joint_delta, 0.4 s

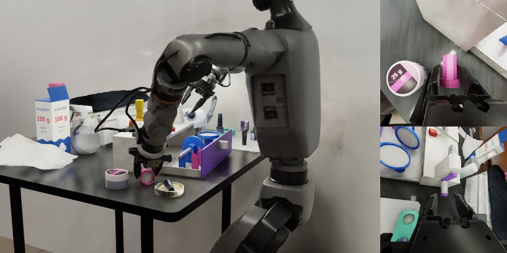R joints -59 -71 75 31 33 -41 48, 328 -166 121, 30 65 -70, 86 13 49, 34. L joints -57 89 -96 -16 -71 9 -3, 245 189 17, 44 -36 -82, -66 -75 -2, 32. Camera -322 1008 340, 47 -86 -21, -88 -48 1

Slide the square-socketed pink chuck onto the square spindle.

R500500500500500500500499 L523533488471519470509468
